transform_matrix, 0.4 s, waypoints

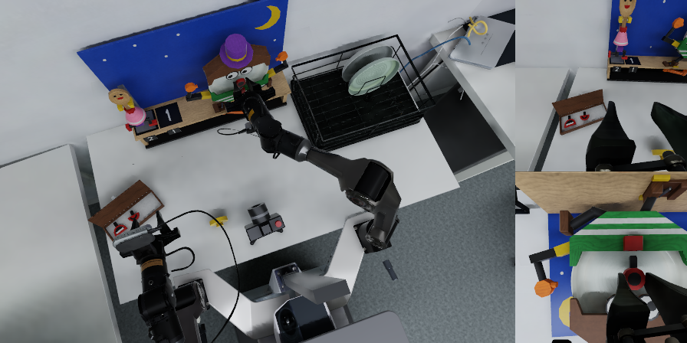R 506 -37 268, 94 6 -34, -6 100 2, 29. L 214 306 264, 89 4 -46, 4 -100 -2, 53. Camera 23 72 1080, 26 -8 -96, -32 -95 0
right matrix: -0.343 -0.061 0.937 0.506 -0.004 0.998 0.064 -0.037 -0.939 0.018 -0.343 0.268; gripper: 0.029
left matrix: 0.458 0.042 0.888 0.214 0.006 -0.999 0.045 0.306 0.889 -0.015 -0.458 0.264; gripper: 0.053

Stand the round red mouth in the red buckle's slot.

right matrix: -0.357 -0.050 0.933 0.508 0.002 0.999 0.054 -0.037 -0.934 0.021 -0.356 0.262; gripper: 0.000
left matrix: 0.459 0.040 0.888 0.214 0.000 -0.999 0.045 0.306 0.888 -0.021 -0.458 0.264; gripper: 0.054
